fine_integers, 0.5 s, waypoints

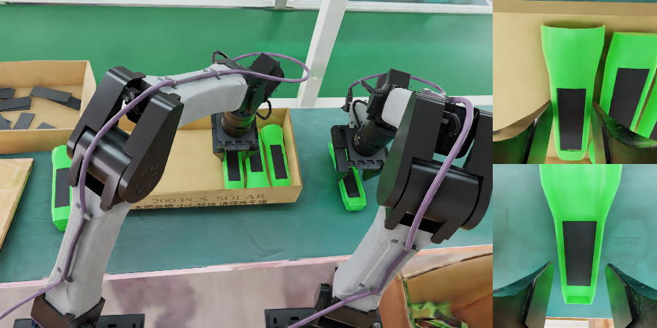R 310 -316 43, 26 1 -97, 4 -100 0, 57. L 360 -57 44, 32 3 -95, 5 -100 -1, 40. Camera -124 3 718, 56 -11 -82, -6 -99 9
30960,-31571,4260,-31079,-615,-4036,5714,36009,-5675,4393,-30760,-756,-5107,3986

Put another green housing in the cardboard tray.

30978,-31555,4281,-31077,-610,-4048,5830,36095,-6291,4676,-30907,-715,-5107,2765
